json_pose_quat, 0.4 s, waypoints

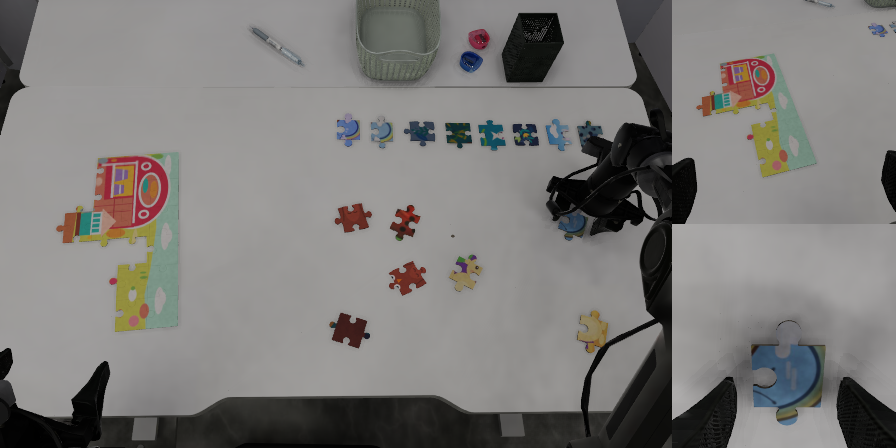R 413 -405 22, 0 -1 -100, -41 -91 0, 54. L 101 297 246, 84 -6 -53, -9 -100 -2, 100. Camera -5 0 863, 42 0 -91, 3 -100 2
{"right": {"position": [0.413, -0.405, 0.022], "rotation": [0.002, 0.978, -0.209, 0.003], "gripper": 0.054}, "left": {"position": [0.101, 0.297, 0.246], "rotation": [0.013, 0.874, -0.043, 0.484], "gripper": 0.100}}

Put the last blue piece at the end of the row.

{"right": {"position": [0.414, -0.405, 0.010], "rotation": [0.000, 0.977, -0.213, 0.004]}}
